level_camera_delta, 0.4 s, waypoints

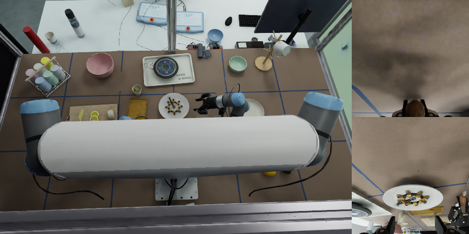R 144 1296 607, -74 65 18, -23 0 -97, 69. L -85 1419 450, 67 75 2, -3 0 100, 25. Camera 1438, 1 93 37, 100 -1 0

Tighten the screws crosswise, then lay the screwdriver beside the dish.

R500500500500500500501 L500500500500500500525
